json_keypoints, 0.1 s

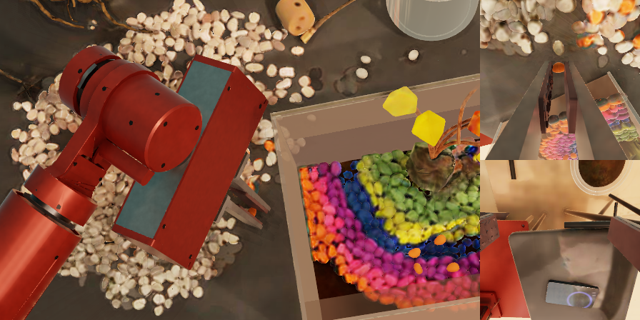R 315 -399 117, -1 3 -100, 0 -100 -3, 94. L 503 191 26, -8 -26 -96, 92 -39 3, 9. Camera 242 45 1106, 27 14 -95, 4 -99 -13
{"right": {"points": [315.7, -402.9, 237.1, 315.0, -342.5, 118.8, 314.9, -456.5, 115.6]}, "left": {"points": [512.5, 223.0, 140.9, 516.0, 185.8, 26.0, 489.2, 197.1, 25.2]}}

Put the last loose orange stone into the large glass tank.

{"right": {"points": [315.8, -403.0, 237.2, 315.2, -342.5, 118.9, 315.0, -456.5, 115.6]}, "left": {"points": [515.9, 233.8, 178.8, 517.6, 196.6, 64.1, 495.5, 205.7, 63.3]}}
